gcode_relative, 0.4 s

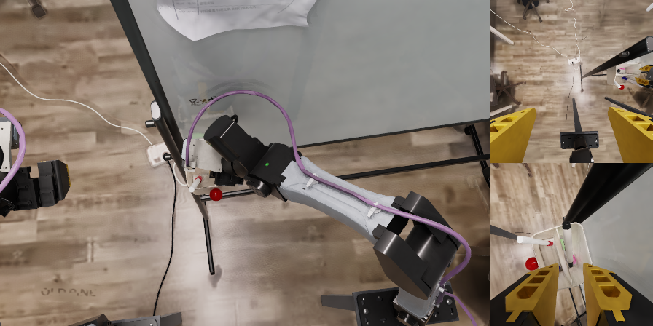R 344 53 1038, 40 42 -81, 91 -24 33, 29. L 277 348 1244, 45 -2 -89, -2 -100 2, 93. Camera 61 23 1914, 29 -3 -96, -11 -99 0

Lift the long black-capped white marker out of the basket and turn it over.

T1 G91 G1 X4.9 Y10.9 Z-12.1 A-0.5 B-0.2 C1.1 S27.7
